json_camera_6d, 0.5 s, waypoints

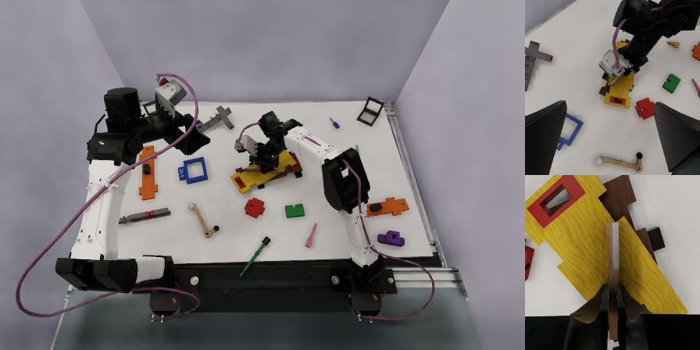R 3 -22 1070, -50 43 75, 4 -86 51, 9. L -177 -122 775, 71 -34 62, 68 57 -46, 94. Camera 961, -1 -51 -86
{"right": {"position": [0.003, -0.022, 1.070], "rotation": [-0.865, -0.286, -0.412, 0.039, -0.858, 0.513], "gripper": 0.009}, "left": {"position": [-0.177, -0.122, 0.775], "rotation": [0.196, -0.750, -0.632, 0.679, 0.568, -0.464], "gripper": 0.094}}

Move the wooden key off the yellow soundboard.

{"right": {"position": [0.003, -0.036, 1.046], "rotation": [-0.866, -0.286, -0.411, 0.039, -0.857, 0.513], "gripper": 0.000}, "left": {"position": [-0.177, -0.122, 0.775], "rotation": [0.196, -0.750, -0.632, 0.679, 0.569, -0.464], "gripper": 0.094}}
